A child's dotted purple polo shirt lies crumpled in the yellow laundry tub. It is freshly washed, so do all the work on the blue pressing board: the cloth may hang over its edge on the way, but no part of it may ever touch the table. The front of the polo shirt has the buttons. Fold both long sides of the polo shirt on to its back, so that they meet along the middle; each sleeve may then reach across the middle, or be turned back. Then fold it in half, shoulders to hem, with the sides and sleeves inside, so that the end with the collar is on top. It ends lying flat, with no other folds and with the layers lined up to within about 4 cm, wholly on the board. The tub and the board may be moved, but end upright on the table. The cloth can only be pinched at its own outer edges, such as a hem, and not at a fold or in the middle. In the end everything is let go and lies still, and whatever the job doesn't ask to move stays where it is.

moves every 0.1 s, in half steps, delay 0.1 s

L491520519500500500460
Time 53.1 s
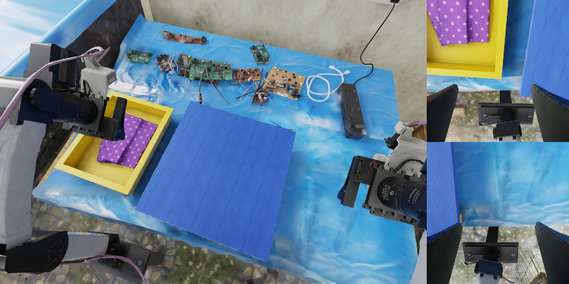C562 R580631282512588546596501472087 L428630326513588545597500474087

L482542538498500501460
L473560551496500501464
L479548537496502499486
L481548536496504499492
L479548543498506499500
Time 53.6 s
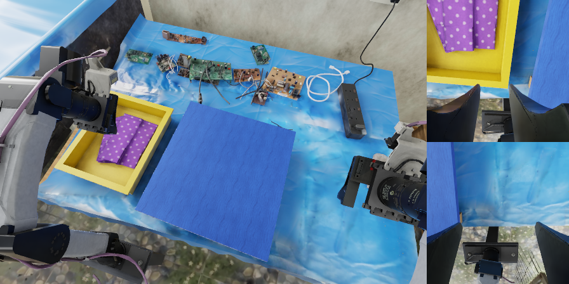C562 R580631282512588546596501472087 L425638333511589545597500476034

L475560553498506499500
L481550536496506499500
L483550536495506497500
L481548543
L473562553
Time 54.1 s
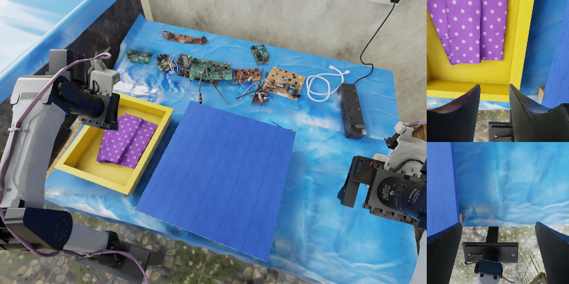C562 R580631282512588546596501472087 L420648342511589544597500475034

L481552536495504497500
L483552536494504500500
L481550545
L473560553
L470568554495504497500
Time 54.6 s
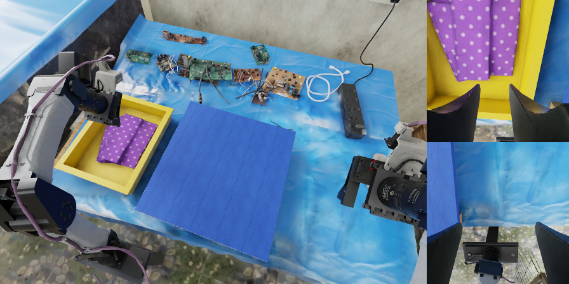C562 R580631282512588546596501472087 L416658352511590543597500474034

L471570552495504497500
L473564553497504497500
L474554557
L473548559501504498500
L473540559
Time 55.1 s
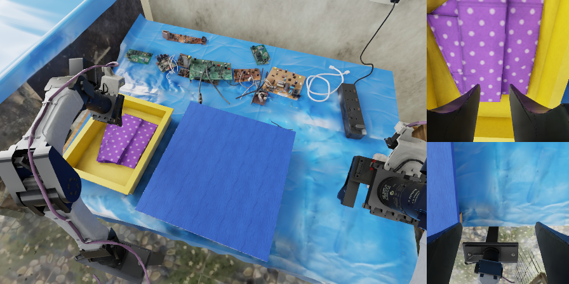C562 R580631282512588546596501472087 L410674361511592538597498474034

L482522547506504498500
L484514540506504498500
L485508542508504498500
L483512542508502498500
L485514535
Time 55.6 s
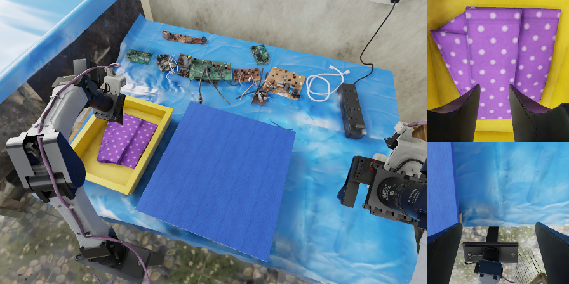C562 R580631282512588546596501472087 L407681368512592537596498473034

L488512530
L490506530506502498500
L490502530506502498500
L487502529506502498500
L487504529506502498500
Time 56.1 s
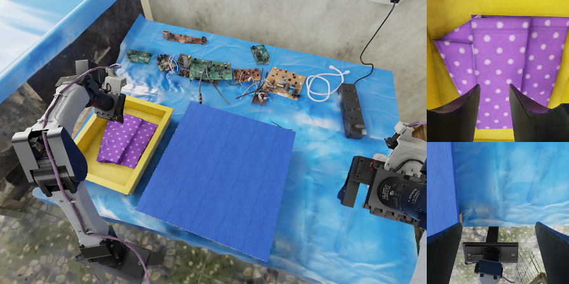C562 R580631282512588546596501472087 L406684371512592536596498473034

L488504524506502498500
L491500521506502498500
L493496519506502498500
L493494519506502498500
L495494518506502498500
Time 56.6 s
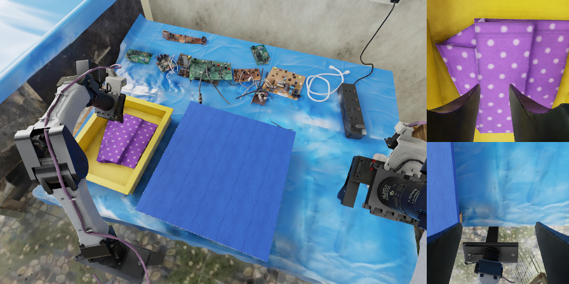C562 R580631282512588546596501472087 L405686372512593536596498473034

L494494516506502498500
L495496512
L498498509
L501498504
hold
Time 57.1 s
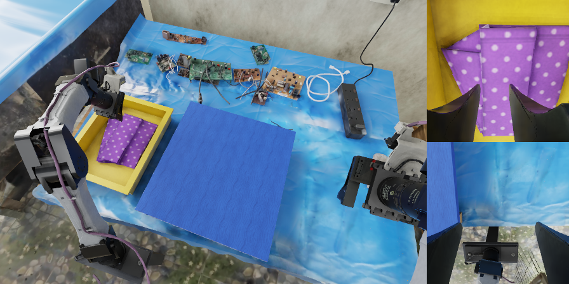C562 R580631282512588546596501472087 L404685374512592538596498473034

hold
hold
L499512511504500507500
L498524521507500517500
L499540519503500520500
L501558504495500520500
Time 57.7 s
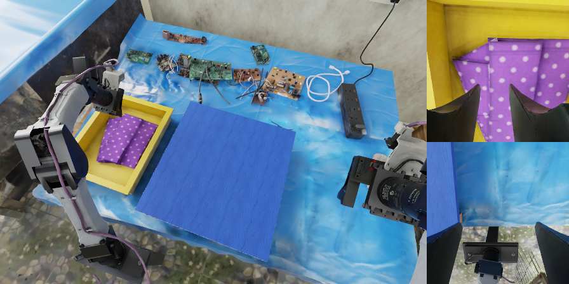C562 R580631282512588546596501472087 L403684379509589545596504473034

L506558492492500517500
L506552490491500513500
L504542491493498510500
L504540493492500508500
L507540490492500508500
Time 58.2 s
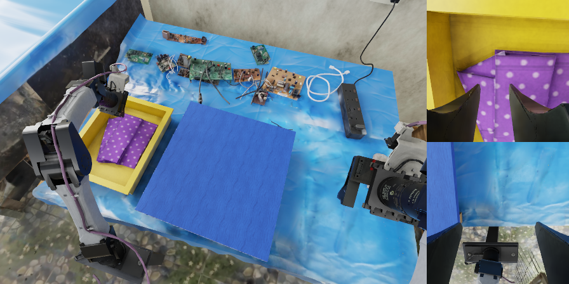C562 R580631282512588546596501472087 L402690383503588547596511473034

L509536487491500507500
L509534487491500505500
L507536488491500505500
L507538490491500505500
L507530490493500504500
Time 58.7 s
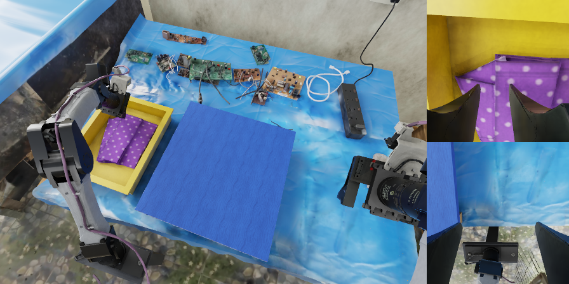C562 R580631282512588546596501472087 L402694384502589546596512473034

L509522489493500504500
L509516487495500504500
L509516487495500504500
L509516487495500504500
L508516485493500504500
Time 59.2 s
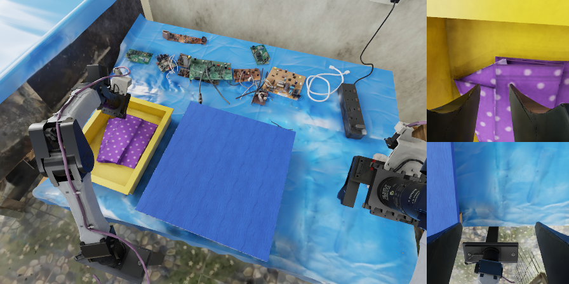C562 R580631282512588546596501472087 L402695384502589546596512473034

L509514487495500504500
L506510490
L500506492
hold
hold
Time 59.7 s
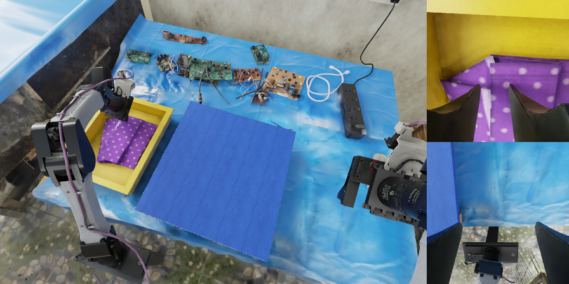C562 R580631282512588546596501472087 L403697382501590544595513472034

hold
hold
L500496500
L501496502
L499494502
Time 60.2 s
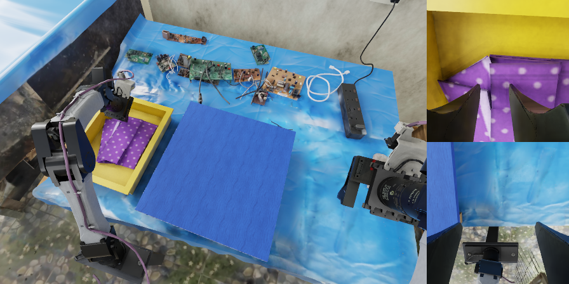C562 R580631282512588546596501472087 L403698382501590543595513472034

L499494502
L499494502
L499494502
L499494502
L499494502
L499494502
L499494502
L499494502
L501496502
L501496502500500500466
L501494502500500500466
L501496502500500500485
L499494502500500500488
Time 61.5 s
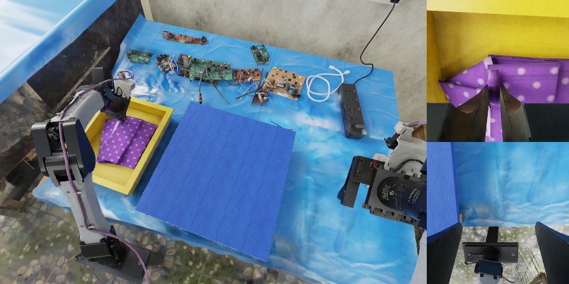C562 R580631282512588546596501472087 L403698382500590543595513472012

L499494502502500499488
L499496504502500499488
hold
hold
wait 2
L501460496512498492490
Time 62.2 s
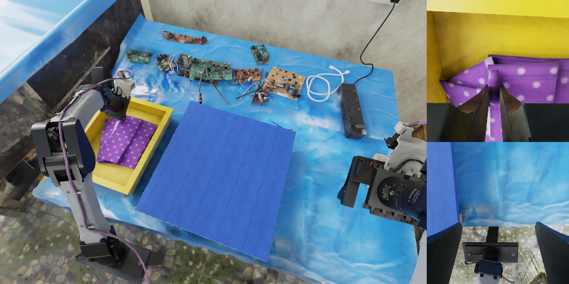C562 R580631282512588546596501472087 L403697382500590543595513472012

L504424491525494487490
L507390481536492480490
L507374473540492474490
L507382465538494473490
L511400457534496472490
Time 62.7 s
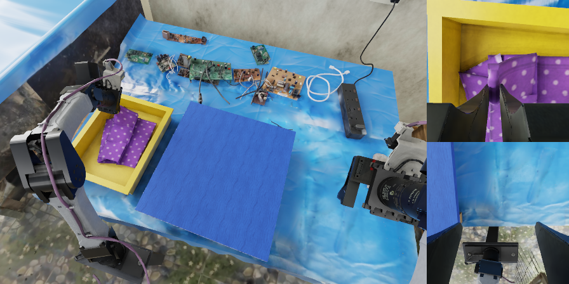C562 R580631282512588546596501472087 L403679382504578562597512479012

L516412454534500472490
L518414451534502472490
L518410447534504472490
L519408449536506473490
L519410449537510477490
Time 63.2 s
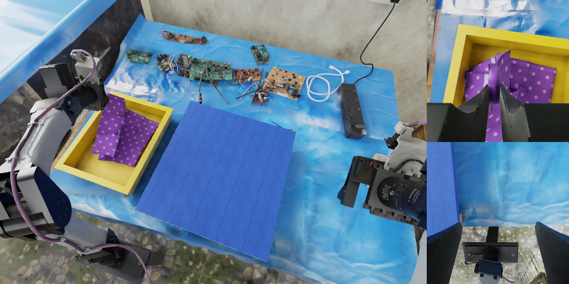C562 R580631282512588546596501472087 L404655375511556582599505484012

L521412448535512478490
L519416449534514480490
L518416451534516482490
L518416451536520486490
L518416453534522488490
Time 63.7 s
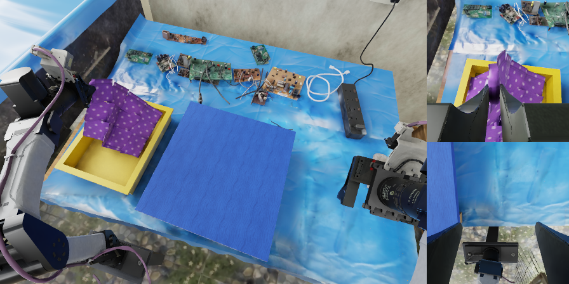C562 R580631282512588546596501472087 L404632368518526595598502481012

L520418453533524493490
L520418453534524495490
L519422451531526500490
L518424451528528503490
L513426451527530507490
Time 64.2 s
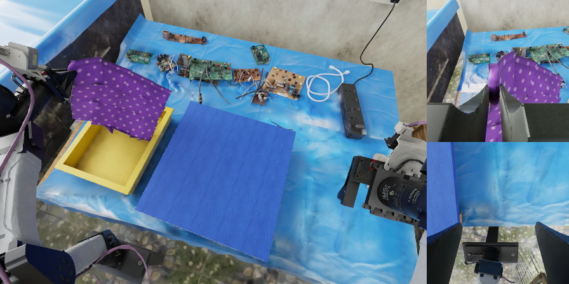C562 R580631282512588546596501472087 L405608360528497596595510472012

L511422451526530511490
L512414445526530518490
L512404439527530522490
L509402435524530526490
L506410434518528528490
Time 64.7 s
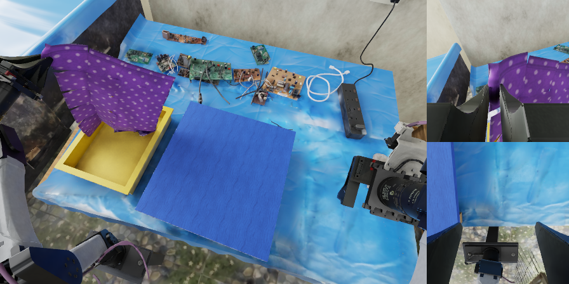C562 R580631282512588546596501472087 L404588350544480588588530463011

L507452459507522519490
L504498484493516506490
L497526505487510497490
L490522509491504496490
L488516508495500495490
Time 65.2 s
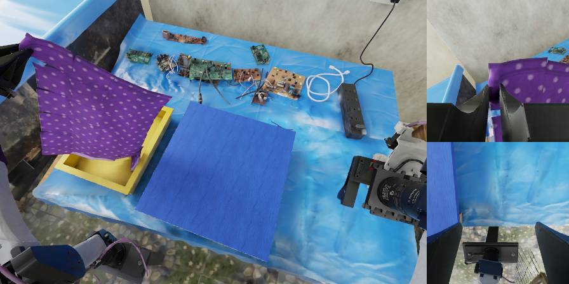C562 R580631282512588546596501472087 L406578342556479580579543457011

L488512508495498495490
L488512508
L491510507
L495506504
L497504503
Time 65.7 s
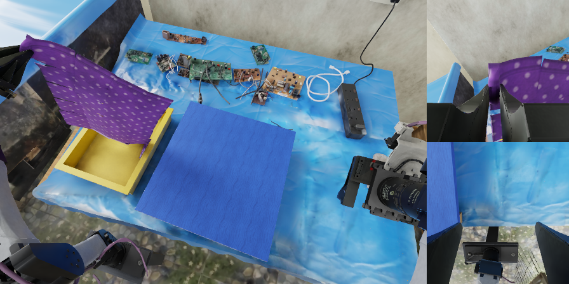C562 R580631282512588546596501472087 L405579343555480581580541456011

L497504503
L497504503
L498502501
hold
hold
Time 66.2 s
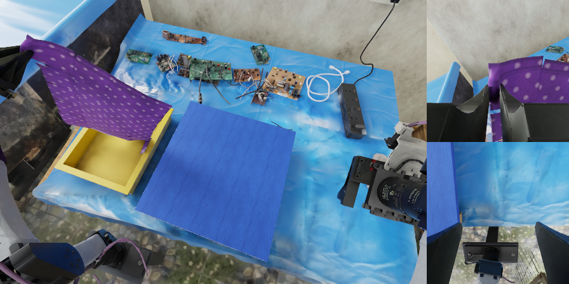C562 R580631282512588546596501472087 L405579343555480581580541456011

hold
hold
hold
hold
hold
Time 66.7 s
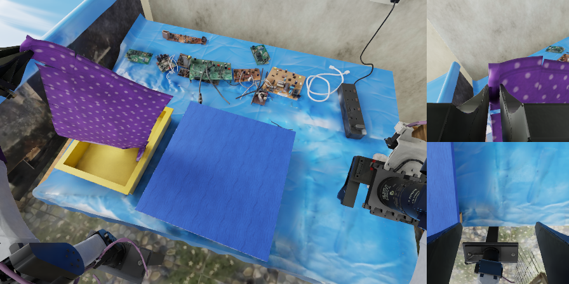C562 R580631282512588546596501472087 L405579343555480581580541456011

hold
hold
hold
hold
hold
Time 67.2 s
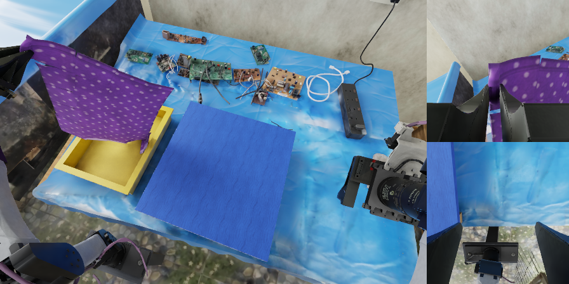C562 R580631282512588546596501472087 L405579343555480581580541456011

hold
hold
hold
hold
hold
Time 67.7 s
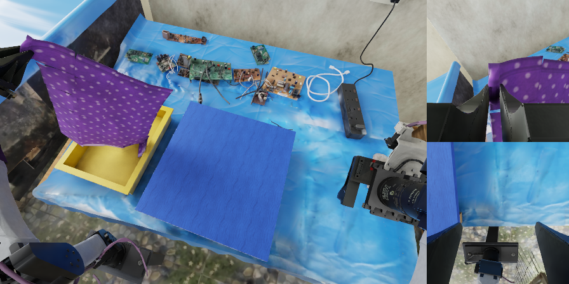C562 R580631282512588546596501472087 L404580343555480581580540456011

hold
hold
hold
hold
hold
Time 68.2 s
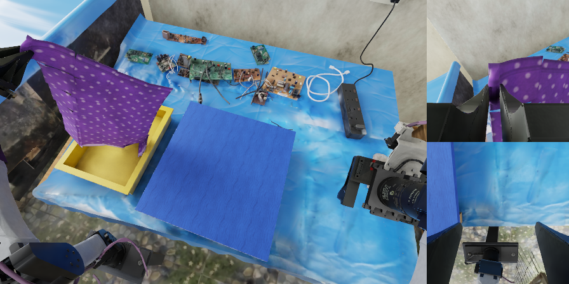C562 R580631282512588546596501472087 L404580343555480581580540456011

hold
hold
hold
hold
hold
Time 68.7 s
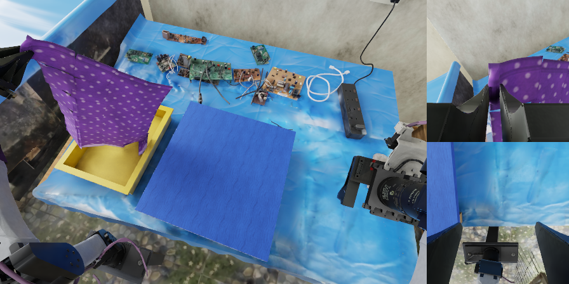C562 R580631282512588546596501472087 L404580343555480581580540456011

hold
hold
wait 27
R471496508508494500460
R442492516515490500460
R422488520518486499465
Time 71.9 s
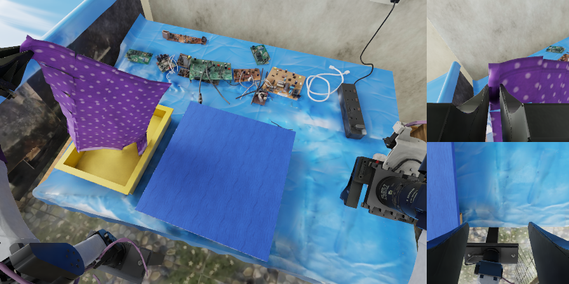C562 R578631284511588547597502474059 L404579343555480581580540456011

R413478516523488500487
R415478516525490499492
R419482514523490500500
R421484514521492500500
R421484514521492500500
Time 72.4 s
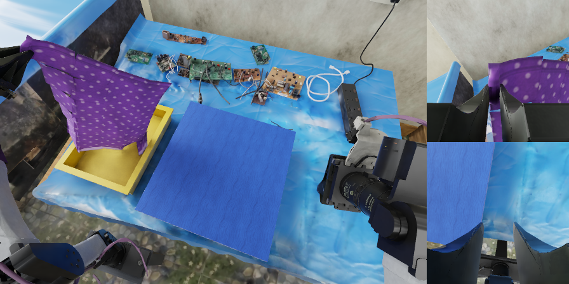C562 R560629289504580561599504488035 L404579343555480581580540456011

R425486513521494500500
R427486512523494500500
R427484514523494500500
R429484514520494498500
R429484514520494498500
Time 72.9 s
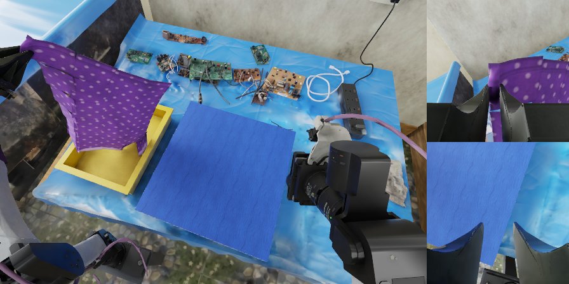C562 R541627295496569572600504502035 L404579343555480581580540456011

R430484516522494498500
R433484513523494500500
R433482513523494500500
R433482513523494500500
R435482514522494498500
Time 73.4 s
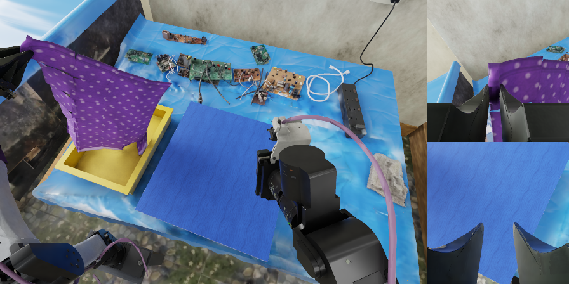C562 R525625299488559580599503512035 L404579343555480581580540456011

R435486518522494496500
R432490523523492494500
R444498522519494493500
R448508531518492484500
R449506539525490478500
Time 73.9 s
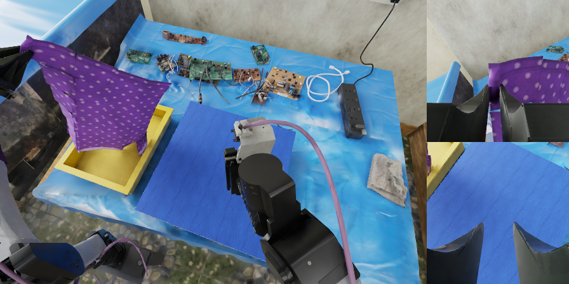C562 R509621304480544587598500522035 L404579343555480581580540456011

R448508546529488471500
R455516546529488463500
R458518549530488460500
R458518549530488458500
R457520547529486456500
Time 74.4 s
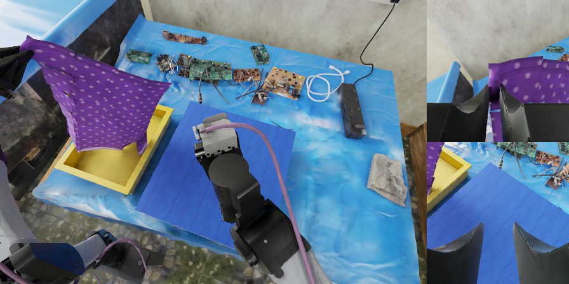C562 R497621315476526594594482529035 L404579343555480581580540456011

R455520548529486456500
R453518547529486456500
R449518548531484456500
R447520546532482458500
R444522545529480456500
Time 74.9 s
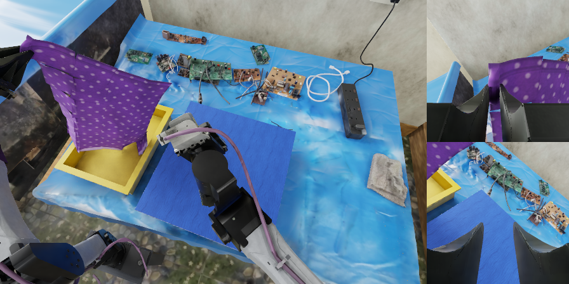C562 R488621327472508596585456528035 L404579343555480581580540456011

R440522544529480456500
R438518545532480458500
R442514543530480460500
R446508538528482465500
R455494533525484472500
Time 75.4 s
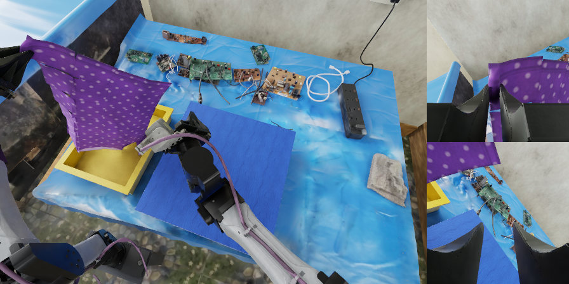C562 R477627337462498592569433527035 L404579343555480581580540456011

R469476521520490484500
R474466518520490488500
R476464519521492492500
R476470519519492493500
R479480521514494492500
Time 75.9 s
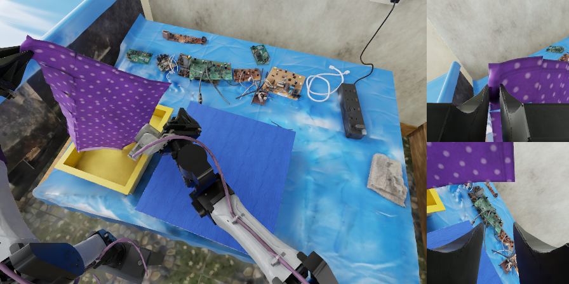C562 R471628340454493589559423524035 L404579343555480581580540456011

R483480519514494492500
R483472519515494494500
R485472519515494496500
R486472516514496498500
R491476511510498499500
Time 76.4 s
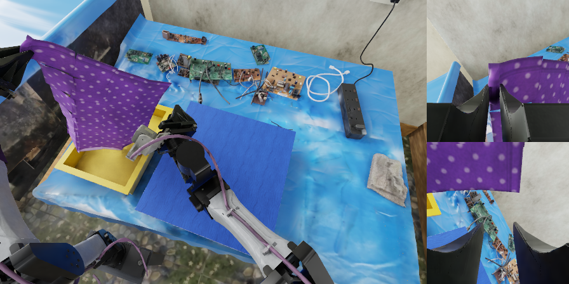C562 R468628343451491587553418522035 L404579343555480581580540456011

R494476508508498500500
R496474507507498502500
R496474507507498502500
R498474507507500502500
R499480504
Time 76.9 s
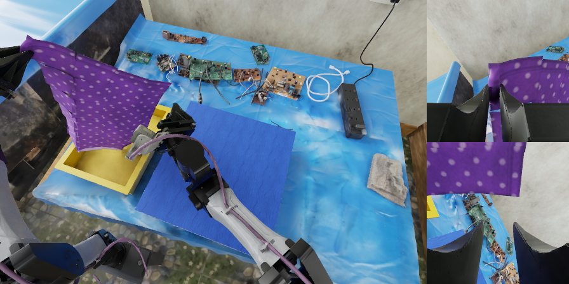C562 R467627344450489586552417520035 L404579343555480581580540456011

R499490504
R499498502
hold
hold
hold
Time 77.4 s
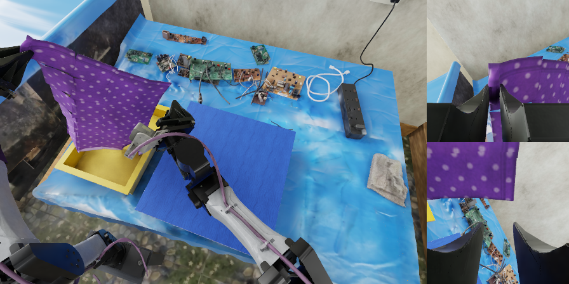C562 R467626344450488586552417519035 L404579343555480581580540456011

hold
R494492516511502503500
R486484531523504506500
R481488543524506504500
R481500545519506501500
R488500532512504499500
R493494527508504498500
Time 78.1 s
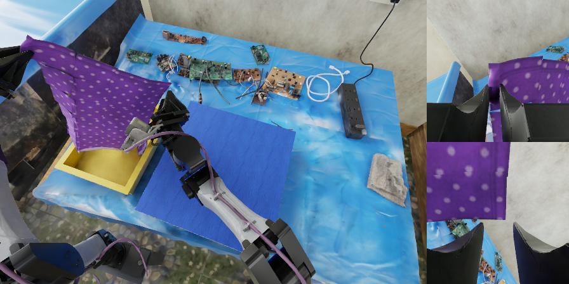C562 R463622351452473584557418506035 L404579343555480581580540456011

R492486523506502500500
R489486522
R491496519502500499500
R492502517
R492504517
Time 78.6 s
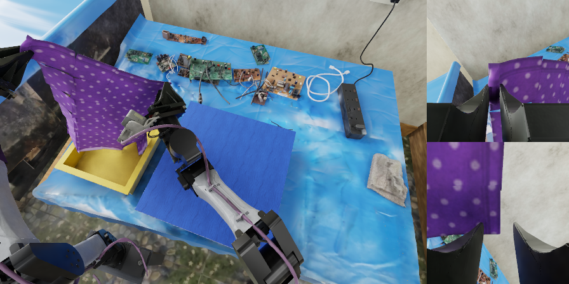C562 R461619356454468583558419501035 L404579343555480581580540456011

R490504517
R490504517
R493508512
R496510507
R497510505
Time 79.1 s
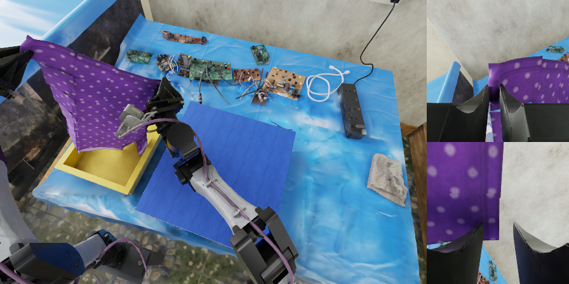C562 R460618358454468583558418501035 L404579343555480581580540456011

R497510505
R497510505
R497512503
R499510502
R501506502
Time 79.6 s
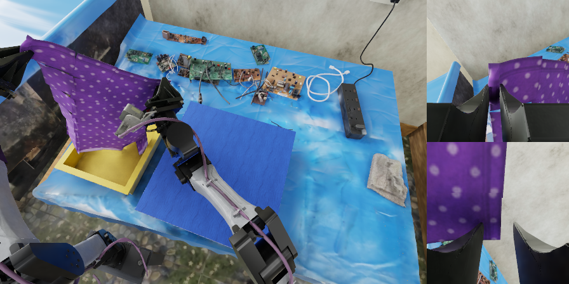C562 R459618359454469583557418502035 L404579343555480581580540456011

hold
hold
hold
R499502498500500500466
R500502500500500500466
R498502499500500500486
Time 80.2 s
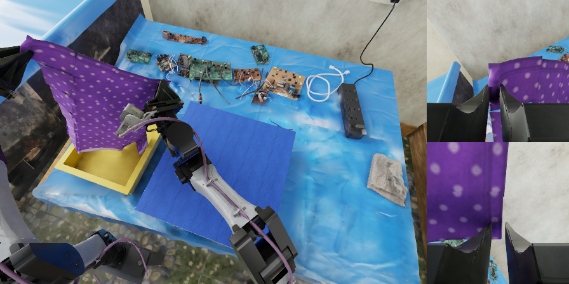C562 R460619359453469583557418502014 L404579343555480581580540456011

R498502499500500500490
R500502500500500500490
R500502500500500500490
hold
hold
hold
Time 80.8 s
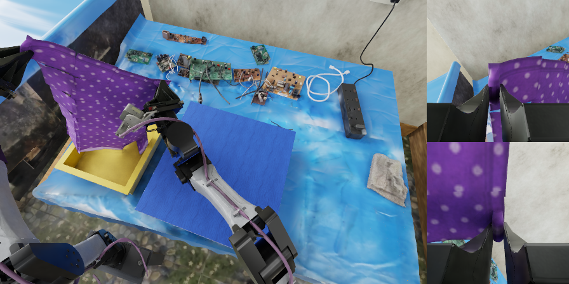C562 R460619359453470583557418502012 L404579343555480581580540456011

hold
hold
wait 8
R507486481496510495490 L500494500499502496490
R514468461493518491490 L500486500498504492490
R527448447490526488490 L500480500497506490490
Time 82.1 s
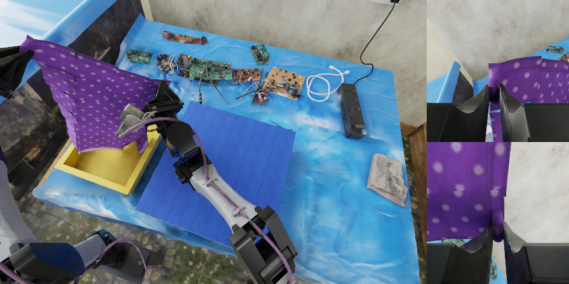C562 R460621359454472584555417503012 L405579343555480581580540456011

R531408425495530491490 L500476500496508487490
R538376414500534494490 L500474500494508485490
R546374412502536493490 L501474498491510484490
R548386414500538494490 L505476495494510485490
R549390416500538492490 L506478492493510483490
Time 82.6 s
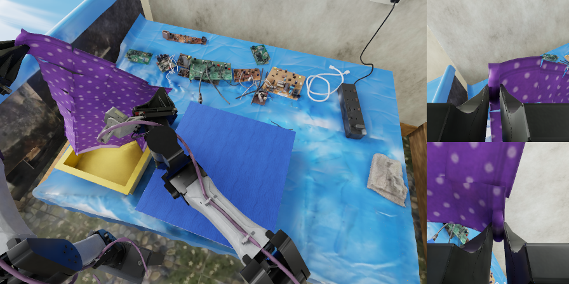C562 R461615348465486593544410503012 L405575343556476579581535453011

R545396429501532498490 L505484495492508486490
R547384424504532501490 L504486493492508486490
R551380417504534501490 L506484490492508488490
R551380415504532501490 L506484490492508488490
R553378408506532500490 L509486487494508487490
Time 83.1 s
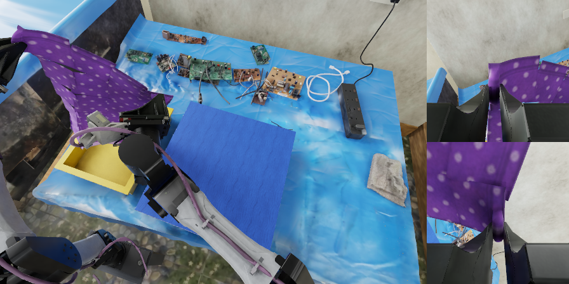C562 R464607337481495598533405501012 L407573341558474578581528449011

R556382405504534499490 L514484482494508487490
R556388403504534499490 L514488482492508486490
R557390401504534501490 L516492477492508486490
R563394397502534499490 L522492469494508487490
R564398397500534500490 L524496466494508485490
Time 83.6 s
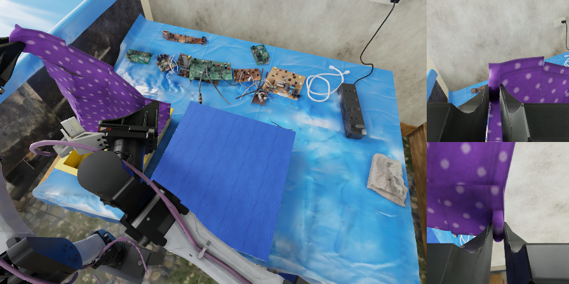C562 R465596322496498600523403499012 L409570337559471576581522445011

R566398394502530501490 L526502466491508484490
R568402394502528501490 L524506466491508482490
R570410395500524500490 L524506466491508482490
R572416395498516501490 L524508466491508482490
R574418392499508502490 L525508464491506482490
